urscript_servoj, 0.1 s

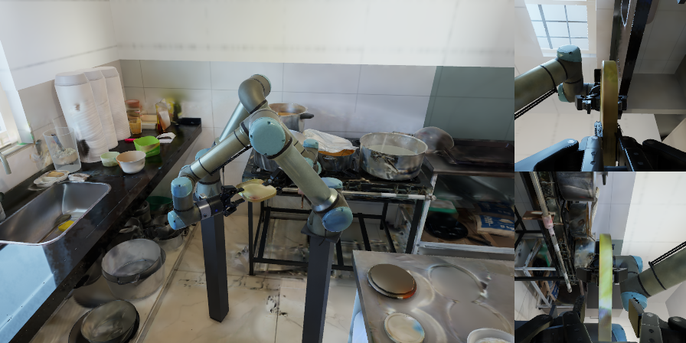R joints -151 -51 88 -38 -126 -89, -155 24 206, 91 -42 0, 0 0 100, 50. L joints 10 -60 106 -46 -145 91, -30 -34 205, -90 43 0, 0 0 -100, 13. Camera -1238 -620 947, 79 42 -45, 46 -89 0
servoj([-2.6388, -0.8880, 1.5415, -0.6704, -2.2022, -1.5608]) # right
rq_move(110) # right
servoj([0.1680, -1.0452, 1.8506, -0.7967, -2.5372, 1.5897]) # left
rq_move(218) # left

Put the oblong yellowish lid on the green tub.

servoj([-2.5908, -0.8634, 1.4836, -0.6615, -2.1525, -1.5622]) # right
rq_move(103) # right
servoj([0.2070, -1.0326, 1.8136, -0.7771, -2.4998, 1.5874]) # left
rq_move(255) # left
